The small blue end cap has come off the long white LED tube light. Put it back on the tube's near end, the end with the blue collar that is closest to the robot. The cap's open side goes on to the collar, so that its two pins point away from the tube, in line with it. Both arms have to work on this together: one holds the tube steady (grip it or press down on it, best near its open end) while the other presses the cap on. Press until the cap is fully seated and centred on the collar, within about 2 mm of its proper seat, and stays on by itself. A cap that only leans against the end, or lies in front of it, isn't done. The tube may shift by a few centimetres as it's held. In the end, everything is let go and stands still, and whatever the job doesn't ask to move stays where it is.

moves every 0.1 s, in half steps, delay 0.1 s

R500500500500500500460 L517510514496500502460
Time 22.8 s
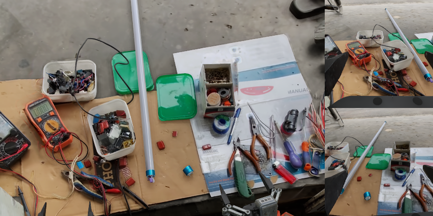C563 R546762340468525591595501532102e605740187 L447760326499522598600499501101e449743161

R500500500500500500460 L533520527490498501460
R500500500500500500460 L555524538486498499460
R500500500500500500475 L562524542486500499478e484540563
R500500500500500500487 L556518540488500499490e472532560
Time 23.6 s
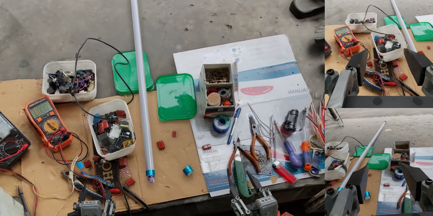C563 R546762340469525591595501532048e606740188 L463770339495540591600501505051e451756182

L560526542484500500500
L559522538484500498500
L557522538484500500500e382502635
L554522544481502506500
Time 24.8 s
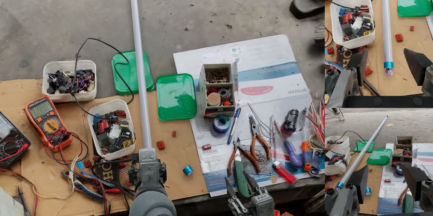C563 R545766341467530590594500534048e608741191 L491785360492573568600503509051e438756245

R480564518483490490500 L539530536478498504500e529464589
R480568522481490488500 L542526542480498502500
R476568522481490490500 L530536543478498502500
R476566522481490490500 L518544542474498501500e524448583
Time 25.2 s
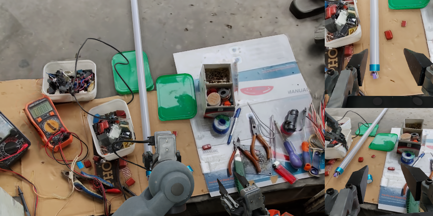C563 R541779345464543583591498541048e609746202 L501791368492583555600504509051e446749263

R478568522481490490500e515518570 L506544545476498504500e518438584
R476566524483490490500e516516578 L484542539476498504500
R476568524481490488500 L463544528474498503500
R472566523481490488500 L447544529476496504500
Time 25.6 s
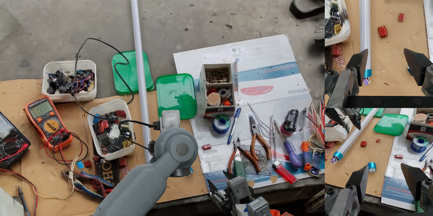C563 R535792349462557573588498547048e611750216 L503800375493592538599504509051e449738278

R469558527483490488500 L448530521481496506500
R471554525483490490500e521496595 L455520512485498507500e482434542
R474544521487492493500e548474605 L469514507490500503500e484444535
R488538519491494489500 L467510509494500503500
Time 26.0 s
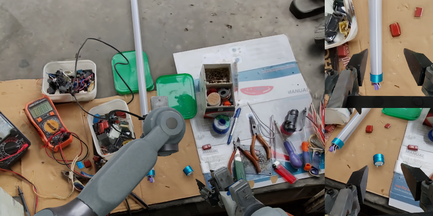C563 R529803354461567563585499553048e612752232 L496806378492596525599506510051e446725288

R487528509493494493500 L476508504494500503500
R487520509492496495500e519480556 L488506501e494470516
R491518509494498495500e519478556 L494500503
R491512511496496496500 L494500501
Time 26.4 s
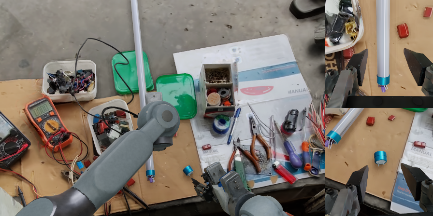C563 R526808356462572558583499556048e617748246 L493807378491597522599507510051e445719292

R491514505496496498500 L494502499e491472511
R491512505496498498500 L496502498e488464515
R489514505494498497500e510482541 L492498503
R491512507494498495500e512478545
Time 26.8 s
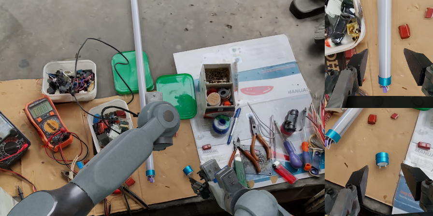C563 R524811357462575555582499558048e618746252 L493807379490597522599508510051e444715294

R499506508
Le495468514
R502504498e506494505 Le495468514
Re506494505 L491496505
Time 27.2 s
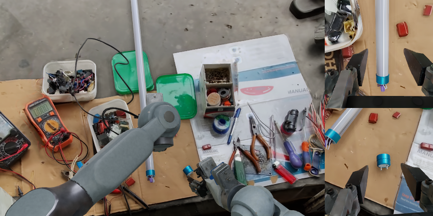C563 R523811358463576553581499558048e619744257 L493807378491597521599507510051e443713294

hold
hold
hold
hold
